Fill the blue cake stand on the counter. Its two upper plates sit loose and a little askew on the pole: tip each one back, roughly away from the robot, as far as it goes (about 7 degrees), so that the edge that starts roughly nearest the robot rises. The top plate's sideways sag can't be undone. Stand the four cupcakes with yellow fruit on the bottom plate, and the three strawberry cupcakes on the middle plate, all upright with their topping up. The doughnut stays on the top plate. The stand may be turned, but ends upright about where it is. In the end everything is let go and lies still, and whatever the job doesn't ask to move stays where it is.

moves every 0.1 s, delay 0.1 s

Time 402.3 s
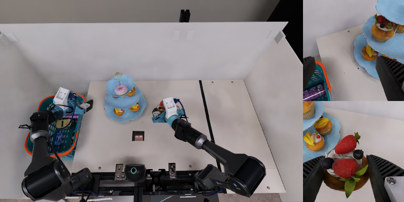C559 R510699356470560574594505534058 L408685363532554578592501462092

R429489501498505497490
R429489500499507497490
R436491499499507497490
R444492498499508498490
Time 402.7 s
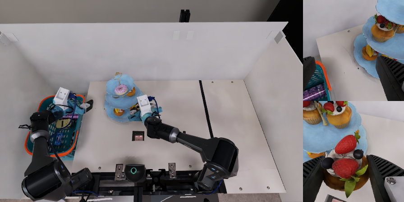C559 R482695355471562573594504534058 L408685363532554578592501462092

R465494499500507498490
R481496500500506498490
R497498501500505498490
R504498502500504498490
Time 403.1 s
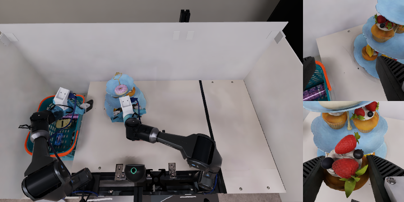C559 R463694353474563573595504531058 L408685363532554578592501462092

R507498502501503498490
R507497503501503498490
R507497503501503499490
R507497503501503499490
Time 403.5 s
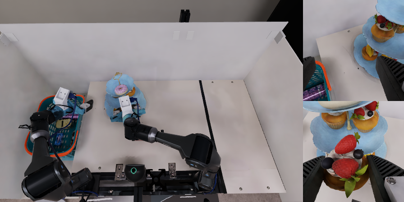C559 R463694354475564573595504530058 L408685363532554578592501462092

R506497503
R504497502
R502497502
R501497501
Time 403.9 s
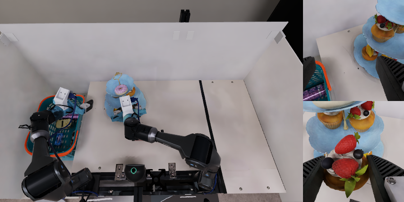C559 R464695354477564574596503527058 L408685363532554578592501462092

R500497501
hold
hold
hold
